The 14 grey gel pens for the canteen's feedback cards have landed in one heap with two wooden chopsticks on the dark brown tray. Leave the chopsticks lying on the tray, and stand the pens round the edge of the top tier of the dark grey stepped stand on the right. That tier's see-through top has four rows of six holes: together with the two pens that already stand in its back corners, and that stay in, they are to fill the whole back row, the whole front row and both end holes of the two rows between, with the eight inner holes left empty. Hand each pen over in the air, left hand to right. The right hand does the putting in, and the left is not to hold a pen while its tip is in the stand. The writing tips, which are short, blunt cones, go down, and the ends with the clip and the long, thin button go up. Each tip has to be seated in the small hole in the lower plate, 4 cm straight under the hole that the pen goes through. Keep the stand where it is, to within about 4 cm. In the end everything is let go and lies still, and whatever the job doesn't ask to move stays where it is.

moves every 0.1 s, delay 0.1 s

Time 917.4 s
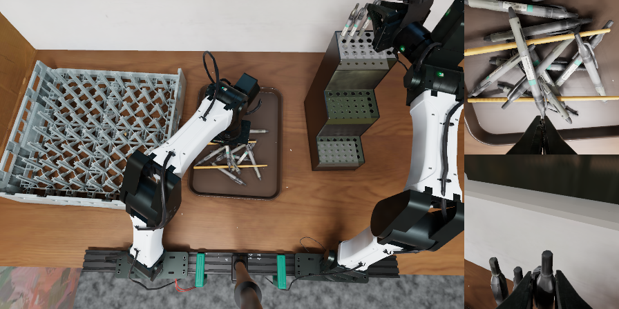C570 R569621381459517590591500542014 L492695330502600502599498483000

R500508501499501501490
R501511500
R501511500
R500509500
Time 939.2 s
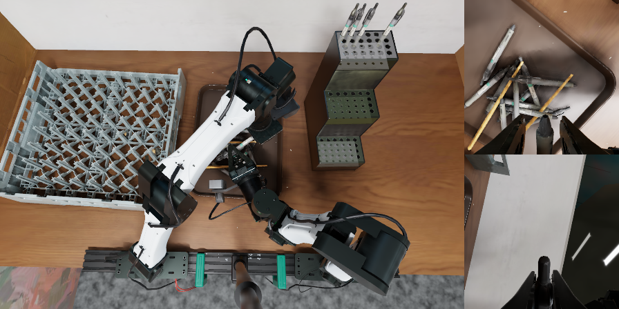C570 R492677321458499591479403490010 L513675330517598510554500416024

L495464497500500500506
R520495503495501510492 L499465501503500498500
R541491506491501518492 L503478505505500496500
R556488508487502524492 L502494504
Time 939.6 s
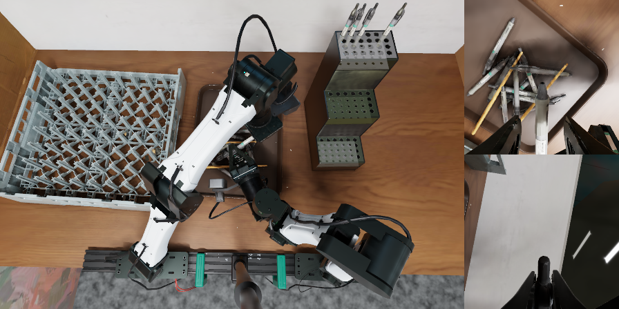C570 R494674322459497591485402491010 L511667328515598509554499416029

R558492506485500525492 L500498502
R549482502484498527492 L500498502
R542470499484497528492 L500498501
R544451502487502531492 L486510505500508499500
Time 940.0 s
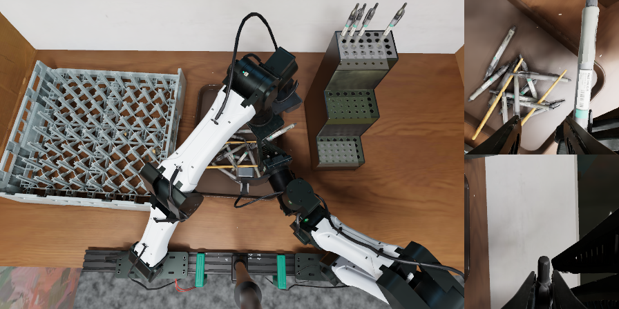C570 R512668324460504592506400507010 L513666329518598510554499416030

R543433507490505534492 L473521510500516499500
R534436508489501533492 L464524514501523497500
R532446511487499532492 L462515512503528494500
R531454517486497531492 L467509509504531491500
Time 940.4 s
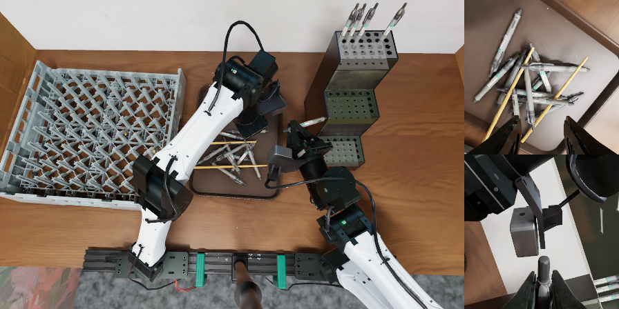C570 R529648326469504595537408516010 L503678334516599505545497411030

R530458520486496531492 L470509507504533490500
R529462523486495531492 L471513508504534490500
R528468526484495530492 L471515509504534490500
R528471527483495530492 L472515509505534490500
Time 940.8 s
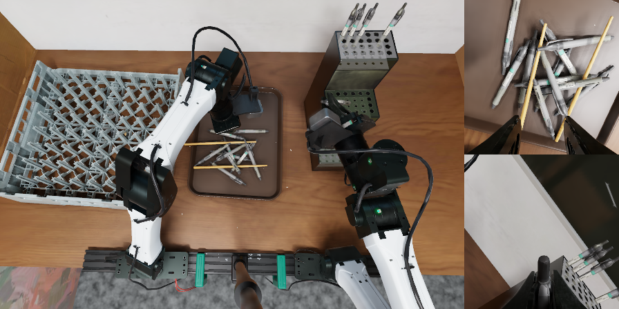C570 R544630333472504596563426522010 L490685338522598499520494402030

R529470527484495531492 L473517510505534489500
R531468527485495531492 L473522511504534490500
R532467527485496531492 L473528512502534491500
R532469527485496531492 L484523507501525493500
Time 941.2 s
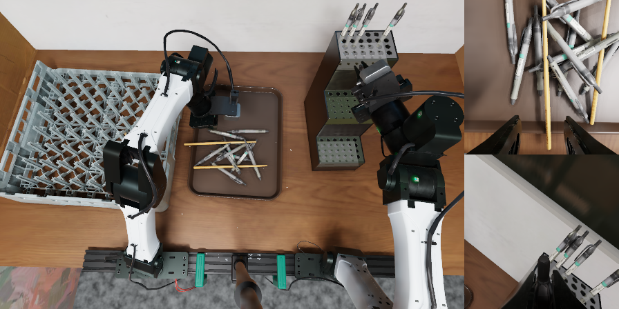C570 R557617342471509595582451530010 L478691343528596494492496400030

R533470528485497531492 L496510504503517493500
R533473530485497530492 L505497501504510494500
R533475532485498529492 L508494500503506494500
R525492542488498523492 L507494500502504495500
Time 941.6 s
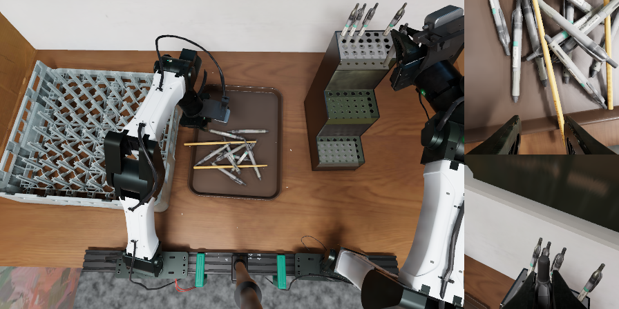C570 R569604351469513594592480533010 L474697345529595489477496403030

R517506552491498518492 L507494500502503495500
R510524559492498512492 L506495500502502496500
R506532563493498508492 L504496500501501498500
R501530554495499505492 L502496499
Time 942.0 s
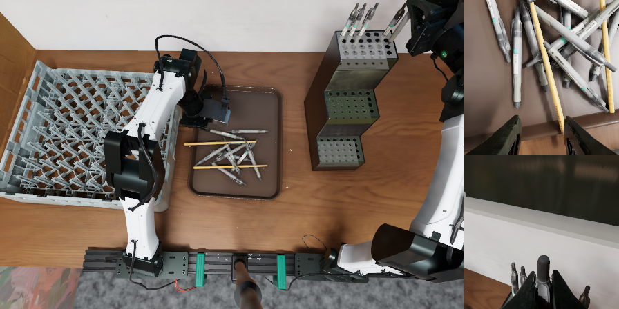C570 R576603367466513593594497535010 L475696344532594489474497404030

R500525545496500503492 L500497500
R502516527497501502492 L500497501
R503510516 L500497500
R503509510 L500497500
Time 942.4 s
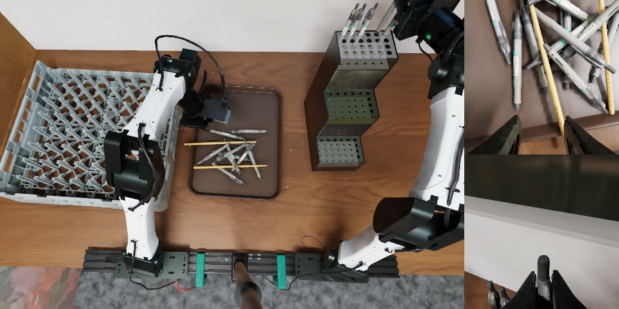C570 R575608378464515592593500536010 L476696344532594488474497404030

R503510509 L499497501
R503513509 L499497501
R503513509 L500497501
R502512508 L500497501
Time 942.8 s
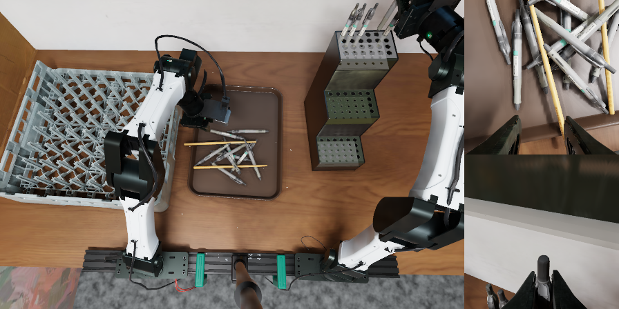C570 R575608378465514592593500536010 L476696344532594488474497404030

R502508506 L500498501
R501503503 L499498501
hold
hold
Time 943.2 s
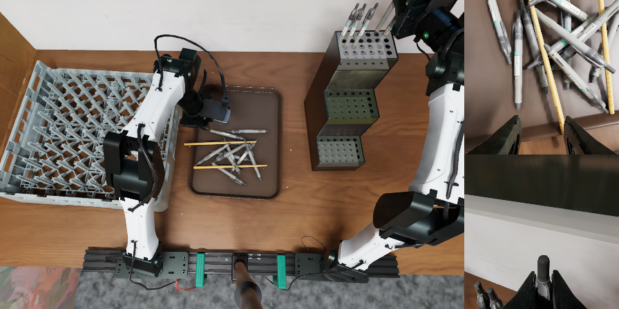C570 R576610380465516592594502535010 L476696344533594489474498404030

hold
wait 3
R497502502501500499492 L507516509505500509500
R495504504502500499492 L513532517509500517500
R494508506 L517546518509500525495
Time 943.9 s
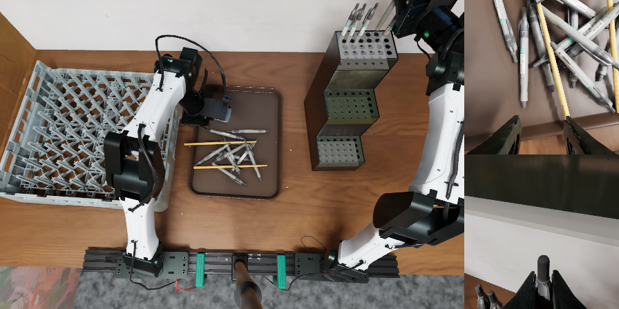C570 R576609381465514593594500535010 L477696347530595495473503404030

R496516506 L515559513506498529495
R499519505497501501492 L504566509501496525500
R500518504497501501492 L494562507500495519500
R500519502496501501492 L489543503498496512500
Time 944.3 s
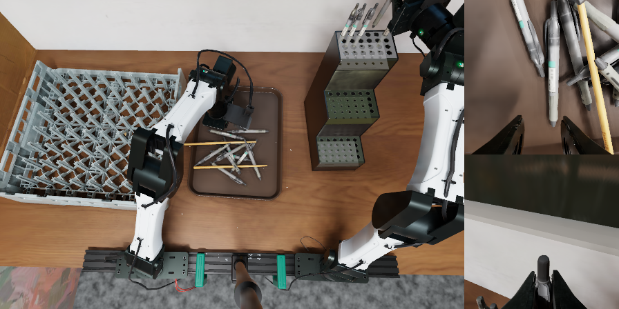C570 R574609382465512593593498536010 L486708352511599506470509405025

R500519501496500501492 L488531496496497508500
R500520501497500501492 L490527492495498506500
R500519500 L492527491494498506500
R500517499 L492526491494499505500
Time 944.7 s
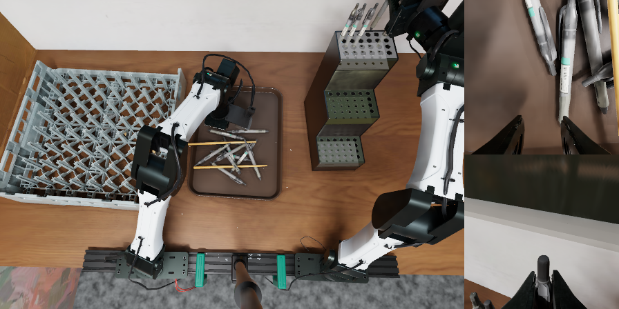C570 R574612383465513593593499535010 L485711355506599509471511405025

R499511497 L492526491494499505500
R499506496 L493523491494499504500
R499506496 L496515494496499503500
R499506496 L498506498
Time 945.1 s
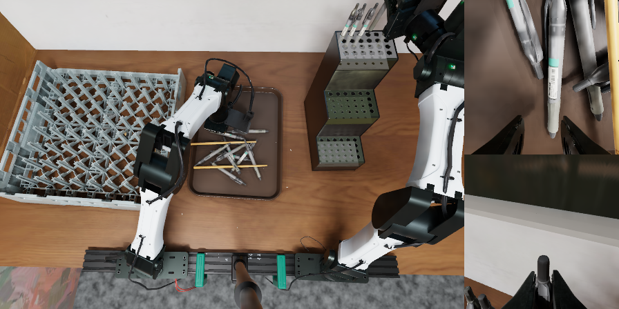C570 R574614384465513593594499535010 L483716353502600505472505404025

R499506496
R499502495
R499497495
R499494495
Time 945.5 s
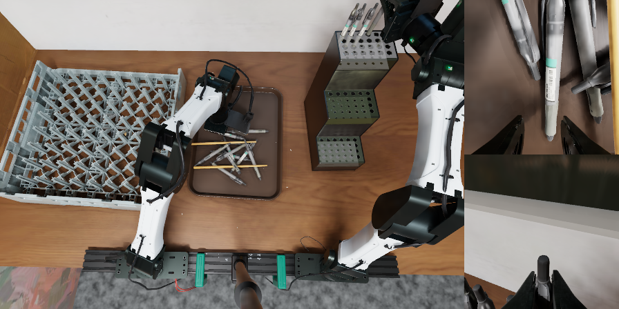C570 R574617384465515592594501535010 L483717353501600504472504404025

R499494496
R500497498
hold
hold
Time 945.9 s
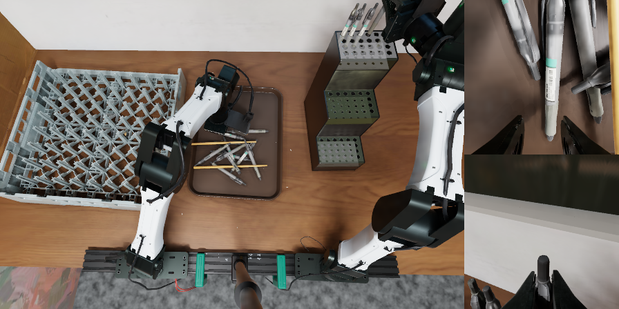C570 R574615382465514593594500535010 L483717353501600504472504404025

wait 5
R500502501 L500504499
R500503501 L500509498498500501500
R501505502 L499513497497500501500
R500506502 L499514497497500501500
R500506503 L499512498497500501500
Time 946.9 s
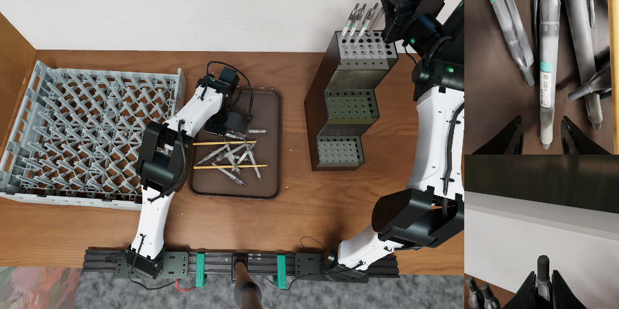C570 R574616383465514593594500535010 L482720352500600502472502404025

R500507503 L499510498
R500505502501500498492 L500508499
R500506502501499496492 L500506499499500500500
R500504501501499496492 L500504499
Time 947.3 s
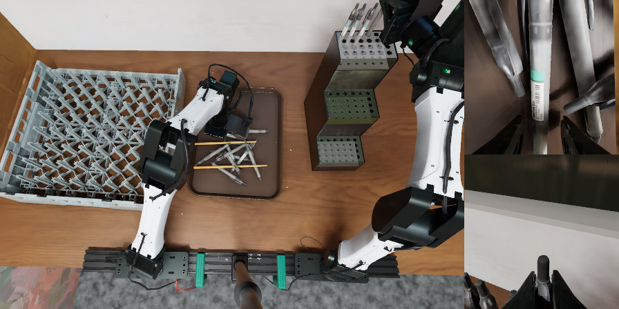C570 R574618383465514593594500535010 L482723351499600499472499404025

R500501501502499496492 L500504500
R500502501500500501492 L501502500
R500503501498501506492
R500503500498501505492
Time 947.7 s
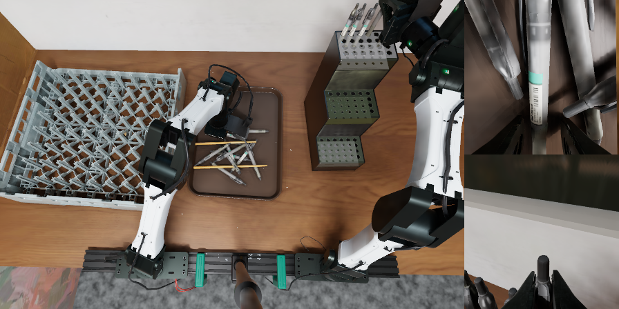C570 R574618383465514592593500536010 L482724350499600499472498404025

R500502500498501504492
R499501499500500500492
R499502499502500497492
R499504499502499497492
